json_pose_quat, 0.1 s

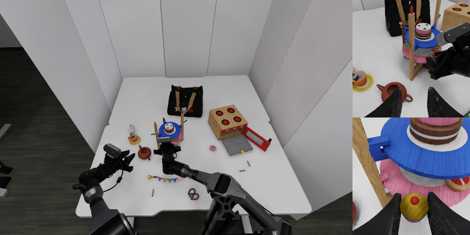R 448 148 120, 86 10 -51, 12 -99 0, 28. L 303 305 255, 77 -46 -44, -51 -86 -1, 26. Camera -129 78 961, 68 1 -73, 0 -100 -2
{"right": {"position": [0.448, 0.148, 0.120], "rotation": [0.028, -0.866, -0.054, -0.496], "gripper": 0.028}, "left": {"position": [0.303, 0.305, 0.255], "rotation": [0.139, 0.817, -0.228, 0.510], "gripper": 0.026}}

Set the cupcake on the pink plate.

{"right": {"position": [0.451, 0.147, 0.125], "rotation": [0.031, -0.864, -0.053, -0.501], "gripper": 0.017}, "left": {"rotation": [0.138, 0.817, -0.228, 0.510], "gripper": 0.027}}
